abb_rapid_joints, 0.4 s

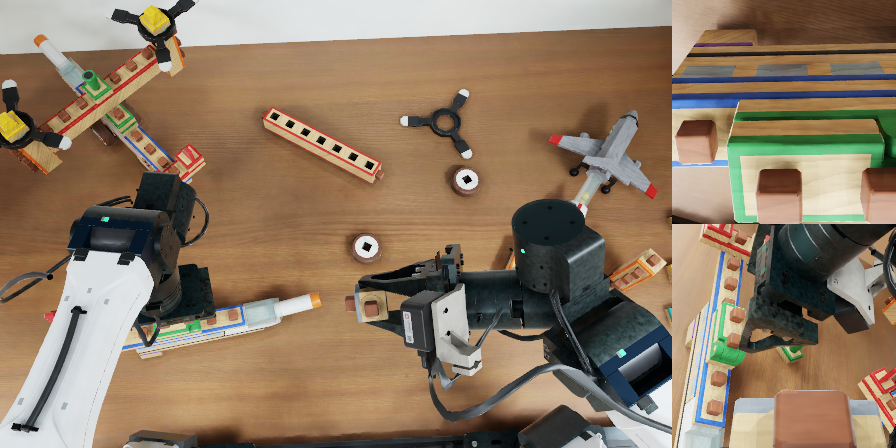R joints 27 51 52 -32 -52 -59, 162 -15 331, 9 95 -31, 85 9 52, 31. L joints -9 78 62 -80 -12 -19, 198 250 162, -8 20 -98, 18 -96 -22, 86. Camera 30 27 893, 36 -1 -93, -5 -100 -1
T_ROB_R: MoveAbsJ [27.1,51.1,52.0,-32.1,-52.4,-58.9], vmax, fine, tool0;
T_ROB_R: g_MoveTo 30.9;
T_ROB_L: MoveAbsJ [-8.6,78.1,62.3,-80.3,-11.6,-19.4], vmax, fine, tool0;
T_ROB_L: g_MoveTo 86.5;

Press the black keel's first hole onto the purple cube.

T_ROB_R: g_MoveTo 0.0;
T_ROB_L: MoveAbsJ [-9.2,76.8,64.1,-80.7,-8.9,-20.9], vmax, fine, tool0;
T_ROB_L: g_MoveTo 87.2;
